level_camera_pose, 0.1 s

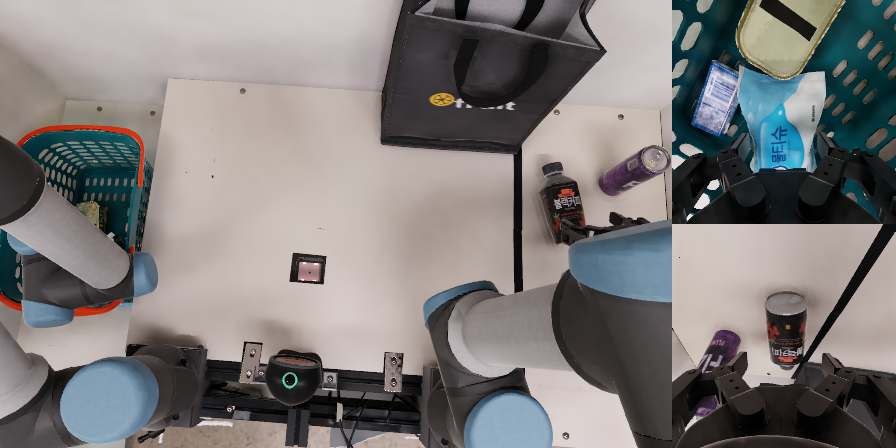R 470 905 210, -8 83 55, -99 0 -14, 85. L -504 1127 152, 7 99 -8, 80 0 60, 76. Camera 1019, 0 98 22, 100 0 0
R618726302492583555401500486085 L374782288507599492580500560076

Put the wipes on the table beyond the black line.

R616726303492584554401501484085 L374777288507599492580499561036
